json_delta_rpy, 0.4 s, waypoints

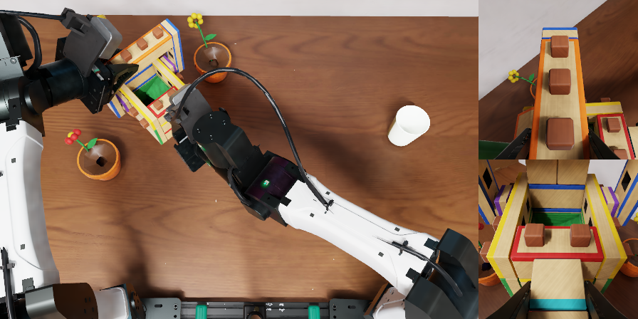R 334 135 256, 67 60 -44, 68 -74 3, 32. L 391 217 346, 62 -61 -50, -73 -68 -8, 31. Camera 24 31 901, 34 0 -94, 0 -100 0

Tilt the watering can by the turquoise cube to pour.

{"right": {"position": {"x": 2.0, "y": -2.0, "z": 36.0}, "rotation": {"roll": 3.8, "pitch": -2.7, "yaw": -0.6}, "grip": 0.34}, "left": {"position": {"x": -8.2, "y": -10.4, "z": -11.9}, "rotation": {"roll": -3.6, "pitch": 4.2, "yaw": -0.9}, "grip": 0.00}}
